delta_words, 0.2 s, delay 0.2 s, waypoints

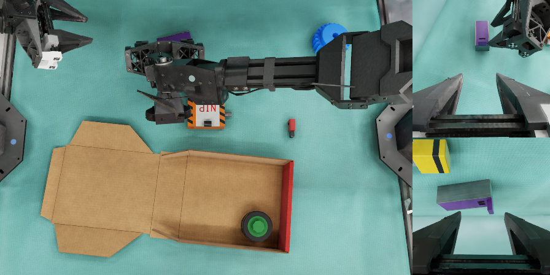R -72 727 356, -10 79 61, -99 -6 -9, 51. L -216 634 349, 79 57 23, 28 0 -96, 40. Camera 786, 2 98 22, 100 -2 0

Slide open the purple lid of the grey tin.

R right 10 up 22 away 16 tipnear 10 cw 16 tipleft 8 open 1 L right 1 away 1 tipaway 0 open 1
